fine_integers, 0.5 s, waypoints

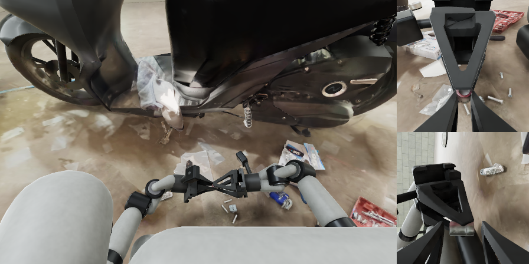R 388 -5 161, 4 96 -27, 16 -27 -95, 40. L 387 12 156, 4 -97 -25, -99 0 -17, 12. Base. Camera 63 60 752, 70 0 -72, 0 -100 0
38771,-468,16094,-18409,-1165,-1516,4019,38738,1245,15576,13316,-15143,12176,1248,0,0,0

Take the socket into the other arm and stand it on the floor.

37312,-7363,15959,-20146,-326,-1920,4208,40933,17645,13767,17127,-12440,14071,732,-16,-7,0
